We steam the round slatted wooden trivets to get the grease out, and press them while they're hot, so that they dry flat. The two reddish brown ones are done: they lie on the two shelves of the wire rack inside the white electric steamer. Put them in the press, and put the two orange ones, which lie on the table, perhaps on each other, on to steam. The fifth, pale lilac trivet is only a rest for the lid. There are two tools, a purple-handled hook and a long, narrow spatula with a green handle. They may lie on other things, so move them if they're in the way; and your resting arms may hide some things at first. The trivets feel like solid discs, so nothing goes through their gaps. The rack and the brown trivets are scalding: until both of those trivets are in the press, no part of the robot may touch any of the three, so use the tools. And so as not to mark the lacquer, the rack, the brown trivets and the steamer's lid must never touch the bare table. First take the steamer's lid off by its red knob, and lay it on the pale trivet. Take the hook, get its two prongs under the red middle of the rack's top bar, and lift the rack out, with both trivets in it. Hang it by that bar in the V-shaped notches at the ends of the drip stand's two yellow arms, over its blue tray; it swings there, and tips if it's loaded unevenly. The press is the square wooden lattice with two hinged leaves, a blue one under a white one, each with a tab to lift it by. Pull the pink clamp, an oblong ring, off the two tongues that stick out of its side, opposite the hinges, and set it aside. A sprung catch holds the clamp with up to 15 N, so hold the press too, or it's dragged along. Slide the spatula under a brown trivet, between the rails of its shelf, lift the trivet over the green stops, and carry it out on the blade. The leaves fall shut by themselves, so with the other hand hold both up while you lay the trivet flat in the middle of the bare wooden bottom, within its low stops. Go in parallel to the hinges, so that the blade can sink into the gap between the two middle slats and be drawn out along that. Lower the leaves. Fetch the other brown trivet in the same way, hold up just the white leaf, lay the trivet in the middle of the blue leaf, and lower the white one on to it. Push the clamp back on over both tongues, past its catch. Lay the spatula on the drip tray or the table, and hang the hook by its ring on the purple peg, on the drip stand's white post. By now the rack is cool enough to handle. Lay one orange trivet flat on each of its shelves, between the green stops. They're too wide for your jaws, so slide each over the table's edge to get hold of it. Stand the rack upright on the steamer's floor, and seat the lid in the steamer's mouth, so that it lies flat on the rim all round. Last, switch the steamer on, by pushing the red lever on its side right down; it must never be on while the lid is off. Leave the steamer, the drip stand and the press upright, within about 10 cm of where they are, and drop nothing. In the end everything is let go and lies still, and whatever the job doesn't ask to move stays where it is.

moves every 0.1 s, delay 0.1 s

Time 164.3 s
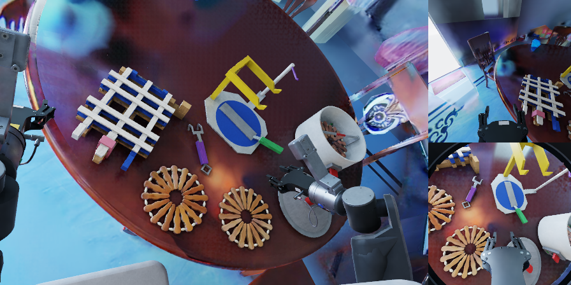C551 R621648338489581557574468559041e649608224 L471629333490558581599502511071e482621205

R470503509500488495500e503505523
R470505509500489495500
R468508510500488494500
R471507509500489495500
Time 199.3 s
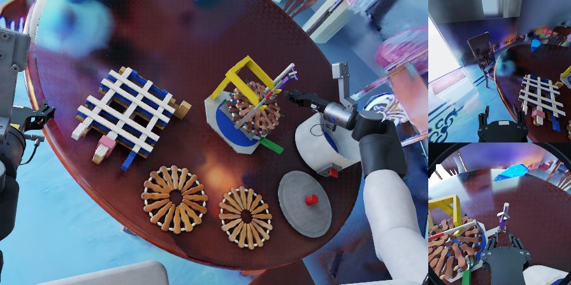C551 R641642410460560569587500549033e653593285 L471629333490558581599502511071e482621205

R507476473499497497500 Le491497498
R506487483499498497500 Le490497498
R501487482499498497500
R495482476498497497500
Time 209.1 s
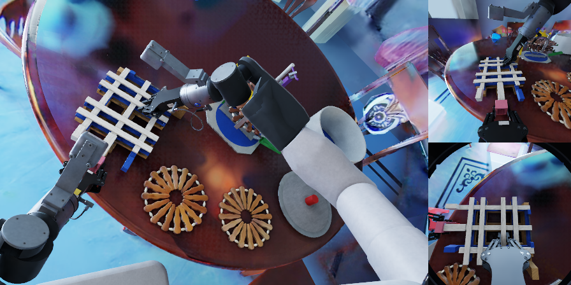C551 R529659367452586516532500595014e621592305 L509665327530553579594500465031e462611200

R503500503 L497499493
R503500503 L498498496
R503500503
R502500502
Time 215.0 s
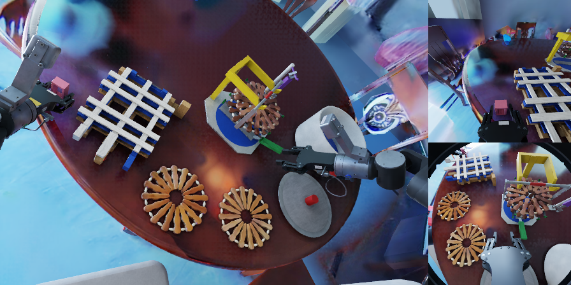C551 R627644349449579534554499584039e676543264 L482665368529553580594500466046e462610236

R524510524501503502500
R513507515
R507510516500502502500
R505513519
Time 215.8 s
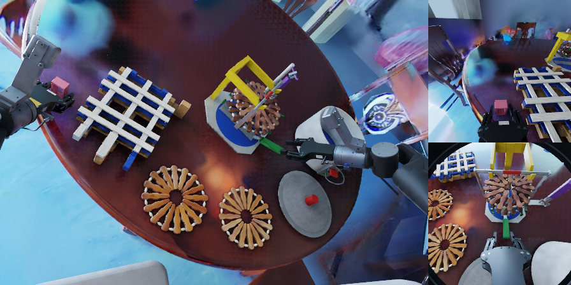C551 R638652363449578537558499581039e675560269 L482665368529553580594500466046e462611236

R495509507
R495507506
R495505506500501502500
R496505505
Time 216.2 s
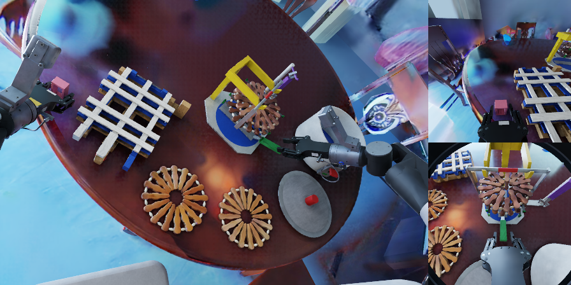C551 R637655366449577538559499581039e674565270 L482665368529553580594500466046e462611236

R496506504
R496506504
R495504503
R496502501
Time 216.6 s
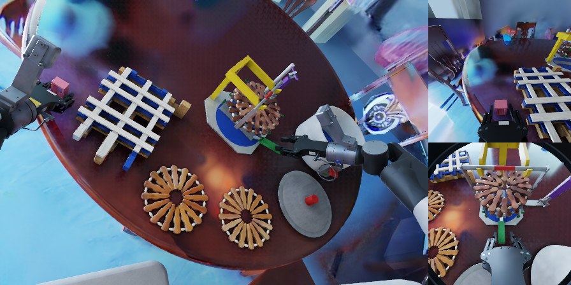C551 R637657368449577539560499580039e673568271 L482665368529553580594500466046e462611236

R496501499
R497501499
R497501499
R497501499
R496501499
R496501499
R497501499
R498501499
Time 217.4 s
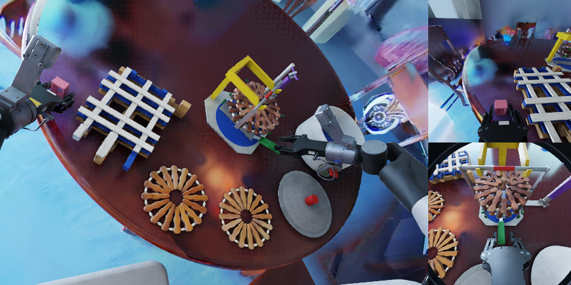C551 R637657369449577539560499580039e673569272 L482665368529553580594500466046e462611236

R497501499
R498500499
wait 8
R496506502
R492512504
R490513506
R492511506
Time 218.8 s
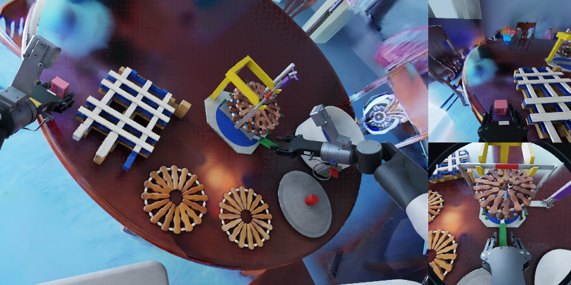C551 R634660369448577538559500581039e672571273 L482665368529553580594500466046e462611236

R494509505
R496507504
R497505503
R497505503
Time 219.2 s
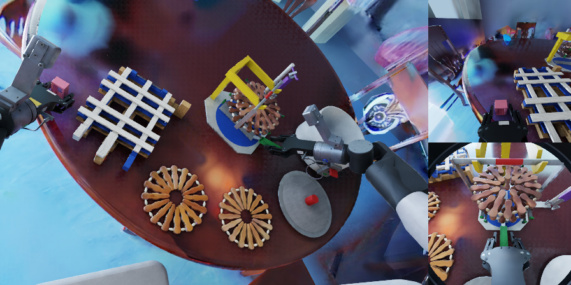C551 R632663371448576538559500581039e670575274 L482665368529553580594500466046e462611236

R497506503
R497506503
R497506504
R498504503
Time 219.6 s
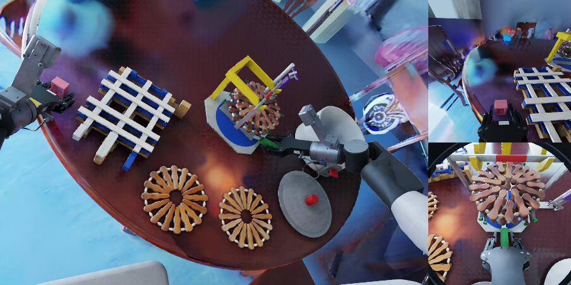C551 R630665371448576538559500581039e669576275 L482665368529553580594500466046e462611236

R499501502
hold
hold
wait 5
R501501500500501500461
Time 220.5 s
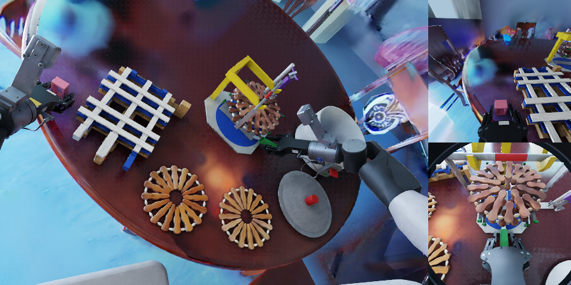C551 R630666372448577538559500581039e669577275 L482665368529553580594500466046e462611236

R501501500500501500461
R500500499500500500474
R500500499499500500479
R500501499499500500479
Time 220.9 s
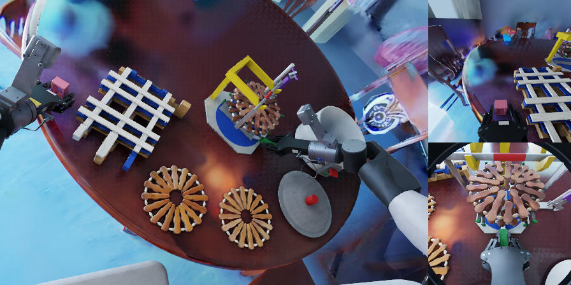C551 R630666372449576539560499580022e669577275 L482665368529553580594500466046e462610236

R500500499500500500479
R505495495 L496490489
R510491491 L492481478
R511492494 L491484482
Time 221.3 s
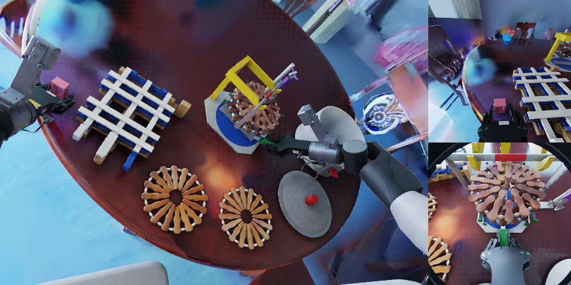C551 R631665371449577539560500580022e670576275 L482663365529553579594499466046e461610234

R516494491 L492482484501500500494
R521493485 L492475481501500500494
R527494481 L488469479
R519497486 L493480486
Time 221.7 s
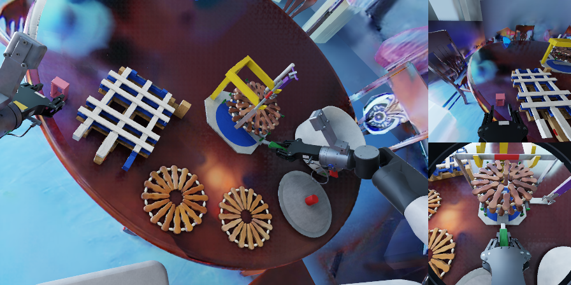C551 R637662367449576539560499580022e673570272 L478654358529552580594500466041e455608225

R521497484 L502484484
R525495480 L510484477501500499500
R531495478 L512481474
R530496478 L518489474
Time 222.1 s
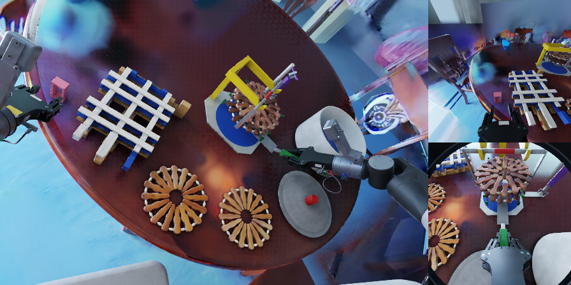C551 R646660361448576540560499580022e675563269 L479647350529551581594500466041e452606217

R530496478 L525494476501501500500
R531496478 L530497475
R522497485 L519498483
R520496487 L520499484
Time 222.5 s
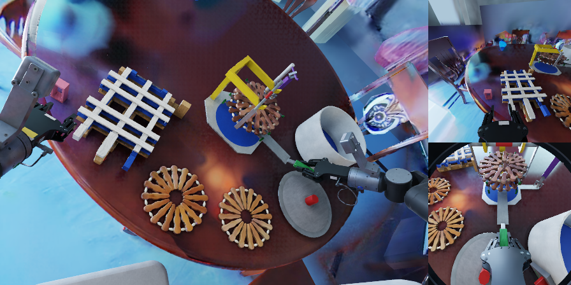C551 R656658353448576539560499580022e676556267 L488645341530550581594500466041e453605208

R521493485 L524499481501500500500
R527492482 L532499477
R519495487 L523500484
R512493492 L524502487
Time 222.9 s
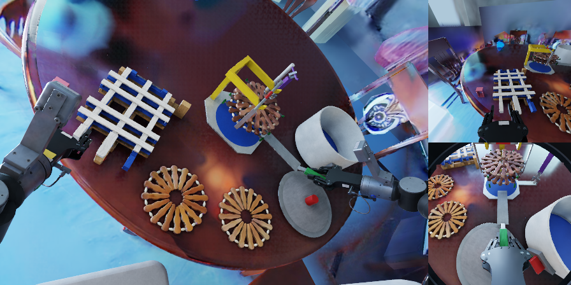C551 R664655348448576539560500580022e677551267 L497645334530550582594500466041e455606202

R507488495 L528505486501500500500
R507485495 L536506482e516509487
R504490496 L525504487
R502487497 L524508493501500498500
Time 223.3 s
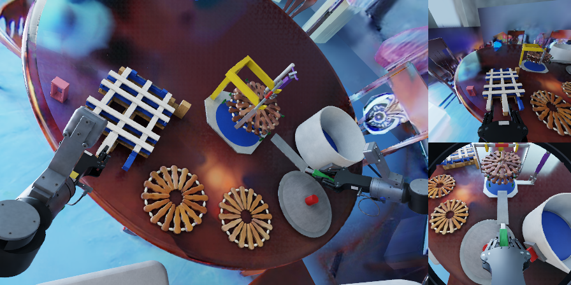C551 R667651346449577539560499580022e676546266 L507646328530549582594501466041e459608199

R500483498 L526513497
R501481499 L529517496
R501484499 L523513498
R500491500 L518510501
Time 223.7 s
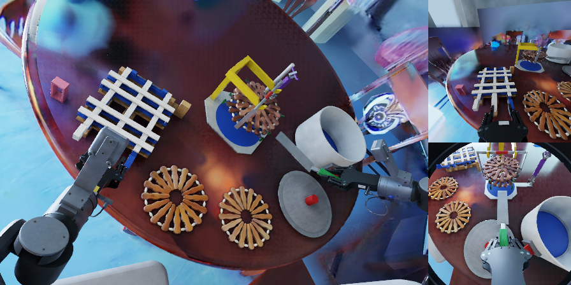C551 R668645345449577539560500580022e676541266 L517651327530548583594500466041e464612199

R500496500 L514508502
R499498500 L511507502
R499498500 L508506502
R499498500 L507504502
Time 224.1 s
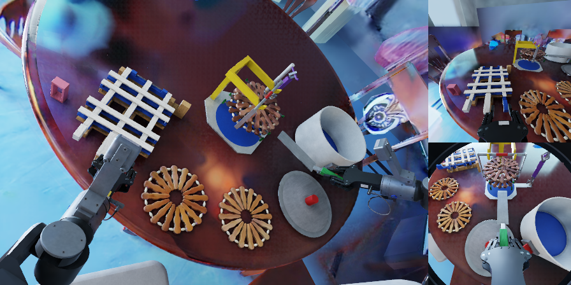C551 R668644345449577539560500580022e676540266 L523655327530548582594500466041e468614200

R499498500 L506503501
R499498501 L506503501
R499498501 L505504501501500500500
L505504502
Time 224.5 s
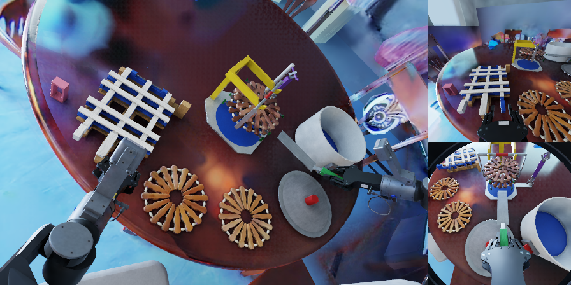C551 R668644345449577539560500580022e676540266 L525656327530548583594500466041e469615201

L503503501
hold
hold
hold
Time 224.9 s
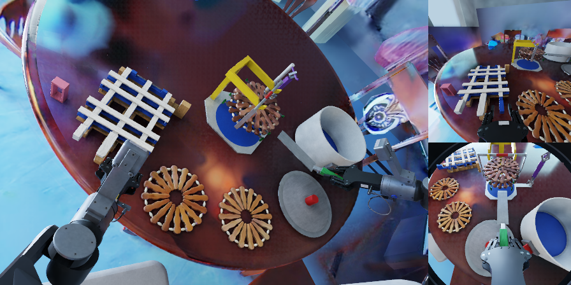C551 R668644345449577539560500580022e676540266 L526657327530547583594500466041e470616201

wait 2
R491499506
R482499511500500501490
R473499517
R469501519
R467500522
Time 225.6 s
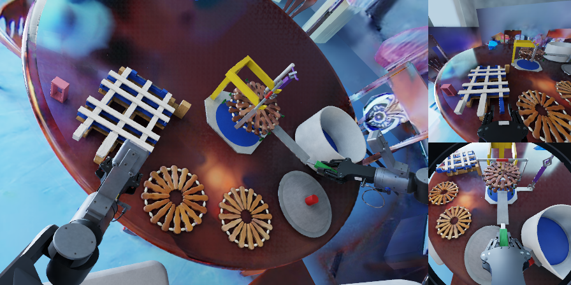C551 R661644350449577539560500580022e676541266 L526657327530547583594500466041e470616201

R468500522
R474499518
R474499518
R472501520
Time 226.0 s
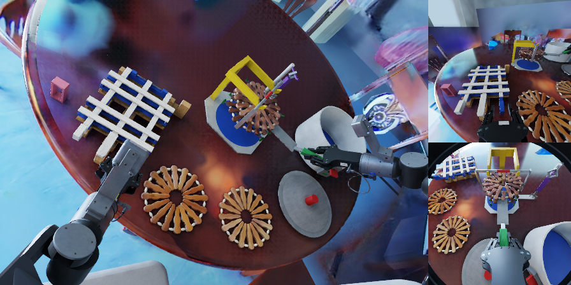C551 R650644358449577538560500580022e676547266 L526657327530547583594500466041e470616201

R473500518
R474499518
R476500518
R476499516
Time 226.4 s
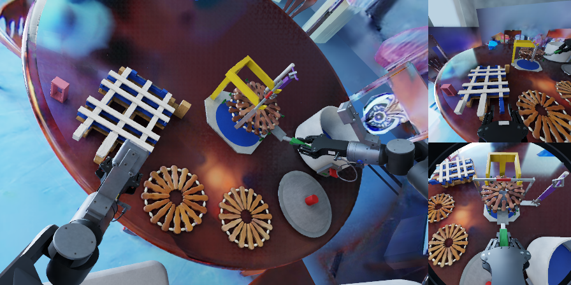C551 R640644365449577538560500580022e676555268 L526657327530547583594500466041e470616201

R485499510
R491498506
R494499504
R495497503
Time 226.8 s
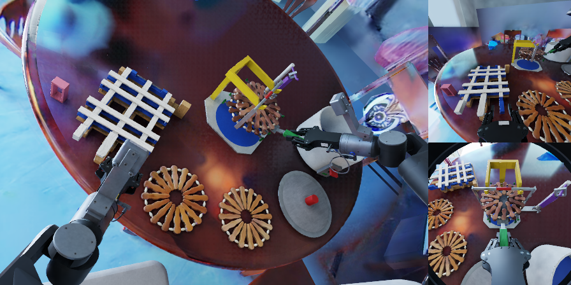C551 R635643369448576539560500580022e675561269 L526657327530547583594500466041e470616201

R497496501500500501490
R498492501
R500488500
R501486500
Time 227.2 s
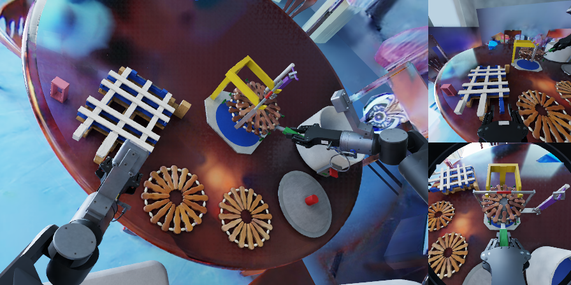C551 R634641369448576539560500580022e675560269 L526657327530547583594500466041e470616201

R501486500501500500490
R500492501
R501498501
hold
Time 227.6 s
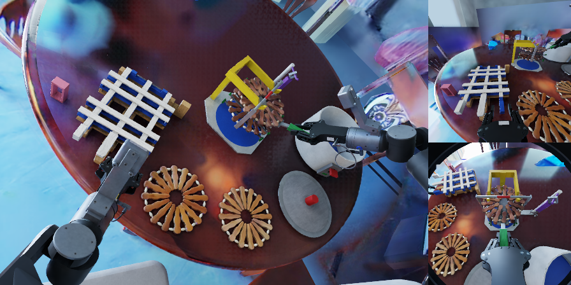C551 R634636369447575539560500580022e676557268 L526657327530547583594500466041e470616201

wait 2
L502504502
L503508504
L503509504
L501505503
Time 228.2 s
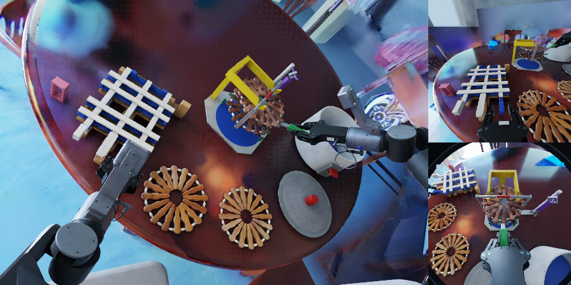C551 R634636369447575539560500580022e676557268 L527659328530547583594500466041e471616202

L502504503
L502505503500499500500
L503506503
L503507503
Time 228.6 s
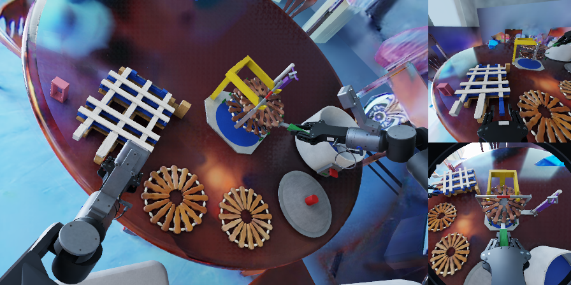C551 R634636369447575539560500580022e676557268 L527661330529547583594500467041e472617203

L501505503
L501502501500500500494
L501500500500500499494
L501500500500500499488
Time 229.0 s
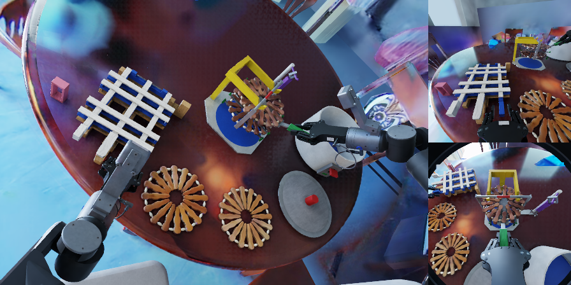C551 R634636369448575539560500580022e676557268 L528663331529547583594500467037e473618204

L500500500500500500488
L500500499500500500488
L500500499500500500488
L500500500500500500488
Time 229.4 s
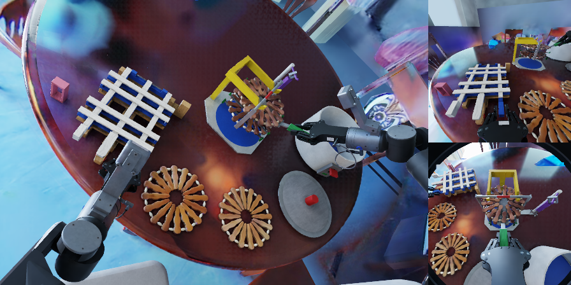C551 R634636369448575539560500580022e676557268 L528663331529547583594500467022e473618204

L500500500500500500490
L500500500500500500492
L500500500500500500492
L500500500500500500495
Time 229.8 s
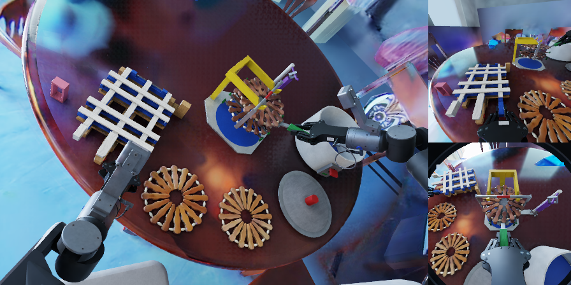C551 R634636369448575539560500580022e676557268 L528663331529547583594500467014e473618204

L500500500500500500495
L500500500500500500504
hold
hold
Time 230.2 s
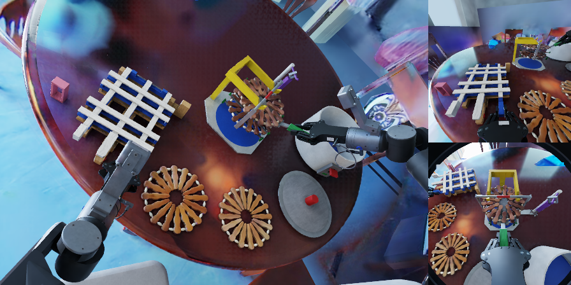C551 R634636369448575539560500580022e676557268 L528663331529547583594500467014e473618204

hold
R506500495
R513500490
R524501483
R529501479
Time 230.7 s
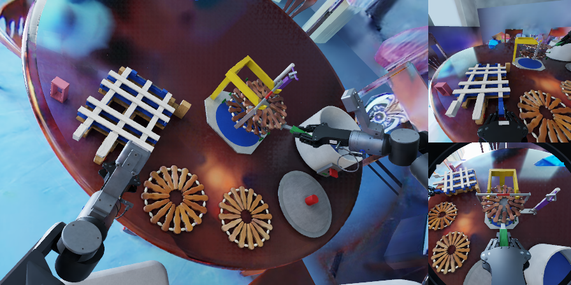C551 R637636367447574540560500580022e676553267 L528663331529547583594500467014e473618204

R521502485
R521502484
R525500481
R522502485
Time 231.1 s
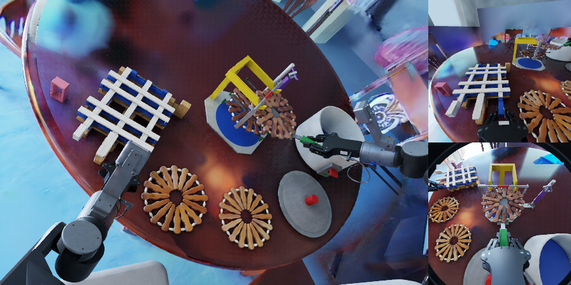C551 R645636361447574540560500580022e676545266 L528663331529547583594500467014e473618204

R523502485
R525499481
R522501485
R522501485
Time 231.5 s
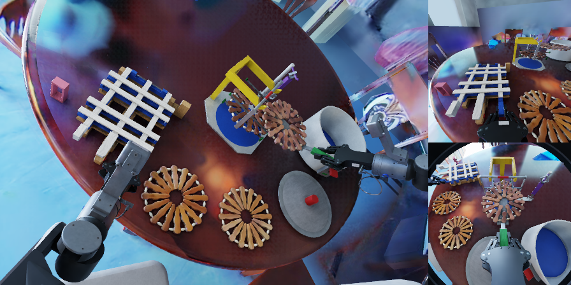C551 R654637354447575540560500580022e676539265 L528663331529547583594500467014e473618204

R525499481
R523500485
R522500484
R524499480
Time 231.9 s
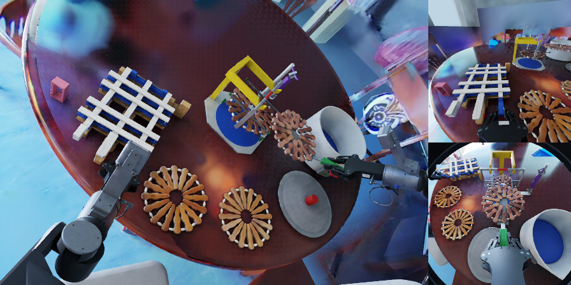C551 R662637348447575540560500580022e675536264 L528663331529547583594500467014e473618204

R520501476
R509500476499499500490
R493499473499497500490 L500492500497500501500
R483499471500496500490 L500484501495500501500
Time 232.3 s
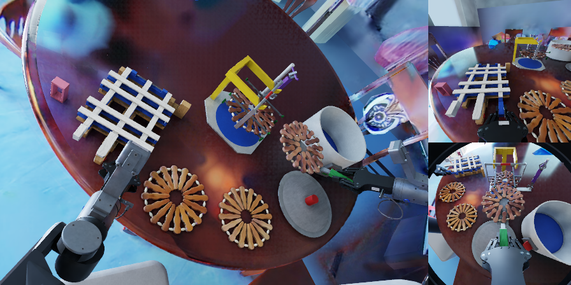C551 R667637339447575539559500581022e674532263 L528663330529548583594500467014e473618204

R485499478 L501484502
R484500479499498500490 L501483503498500501500
R478499477500497500490 L501480504496500501500
R473499472500496500490 L501476505496500501500
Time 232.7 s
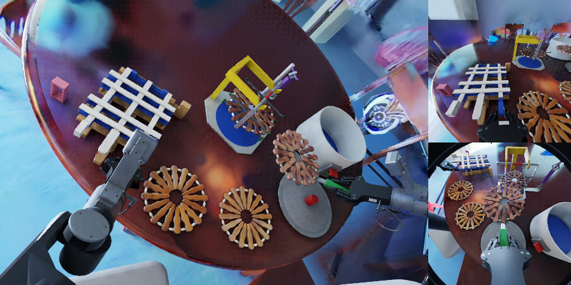C551 R660637330445575537556500583022e672526262 L528658330528554579594500467014e473618206

R484499482 L501482504
R480500487499497500490e500496491 L502481506499500501500
R472502488500496500490e501497490 L502481505496500501500
R463501488501496501490 L502477507496500501500
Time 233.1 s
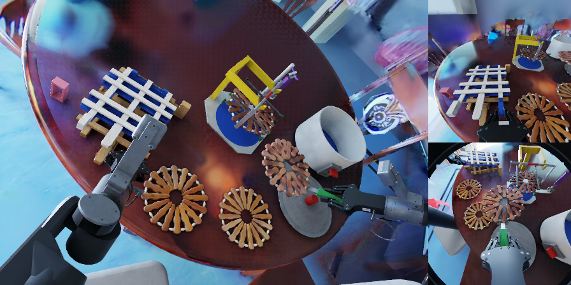C551 R651638323444576534552500586022e671522259 L528652331527559576594500467014e474619209

R478500492 L501483506
R477501498499497501490 L502482507499500500500
R471503504500496500490 L502481507497500501500
R461505504500495501490 L503478508496500501500
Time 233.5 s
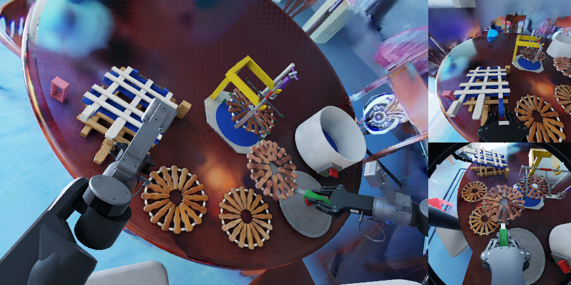C551 R641639321443576531548500588022e671521258 L529646333526564572594500467014e477621214

R474503501500497501490e505509496 L502483507
R476504505500497501490e507513496 L502482508499500500500
R470504512501497501490 L502482508497500501500
R461504514501496502490 L503479510496500501500e490493535
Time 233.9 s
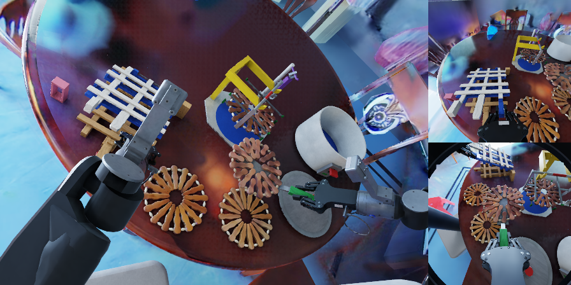C551 R630641323442576528544500590022e673525258 L529641335524568569594500467014e480622222

R474502508500497502490 L503484508e482491528
R475503509500497501490 L500485509498500503500e476486532
R471506511500497500490 L501484510496500503500
R464505513501497502490 L500482513497501504500
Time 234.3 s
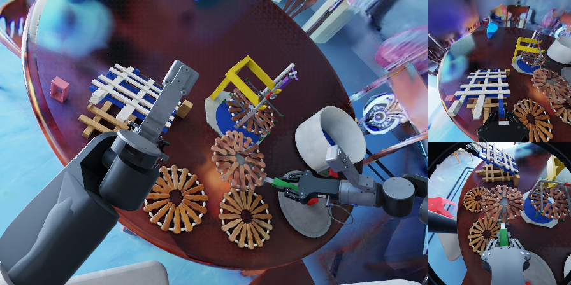C551 R620644328441576526540500592022e675532261 L531635337524573565595498468014e476619233

R475502508501497502490 L500486510
R478501507 L500489508499500502500
R480503508500498500490 L500491507497499501500e492487521
R479502508 L500490508e493487520
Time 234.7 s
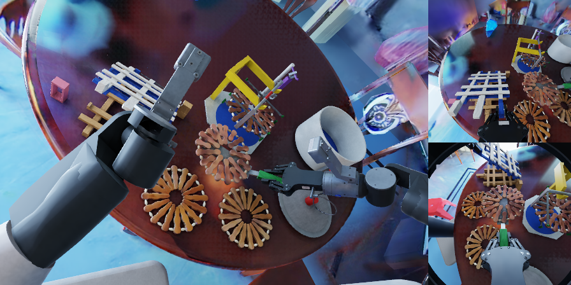C551 R610646331440576524538500593022e676540263 L532630340522576561594499467014e473614243

R482500506500498501490 L499491507499500501500
R486500505 L499494505
R491500503 L499496504e489487511
R493500503501498501490 L499497502e482484511
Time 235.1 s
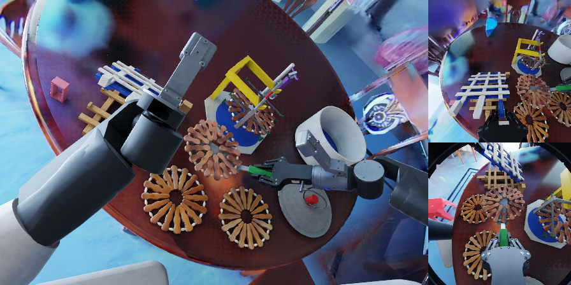C551 R604647334439576523536500593022e677546265 L533628342522577560594499467014e471611249

R494500503 L498499501
R493500503 L498499501
R492500503 L498499501e487486508
R492500503 L498499501e483482509
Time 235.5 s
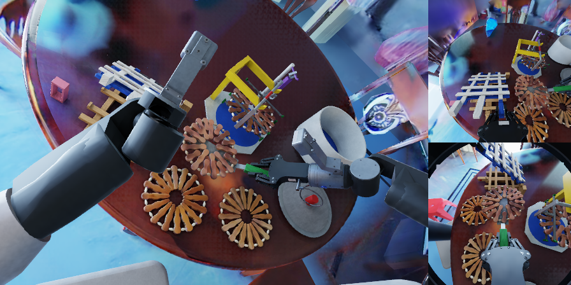C551 R602647335438575523534500594022e677548265 L533627343522577560594499467014e467607251

R493500503500499500490 L497500501
R496499502 L498500501
R497498501 Le496494504
R499499500 Le496494504
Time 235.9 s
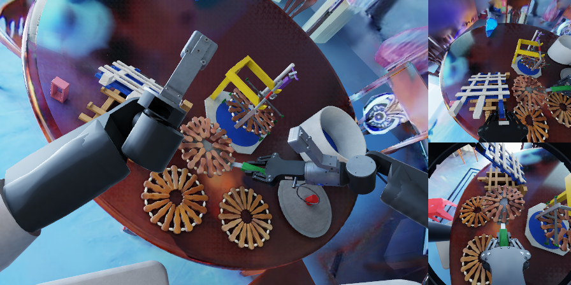C551 R600648335439576522534500594022e677550266 L533627343522577560594499467014e463603253

R499499500 L498499500
hold
R498499500
R498499500
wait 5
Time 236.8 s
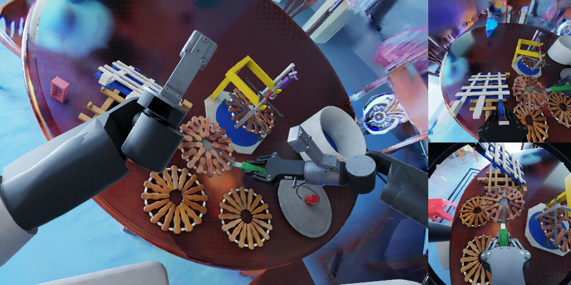C551 R600648336438576522534500594022e677551266 L532627343521577560594499467014e462602253

hold
R494504502
R487509504
R478514508
R472518511
R473515509
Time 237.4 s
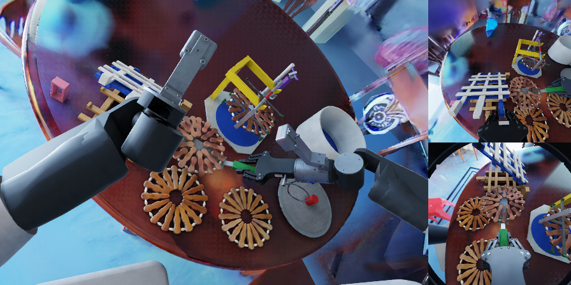C551 R594652338439576522533500594022e676559268 L532627343521577560594499467014e462602253

R471512510500499502490
R469512512
R474509509
R472504509
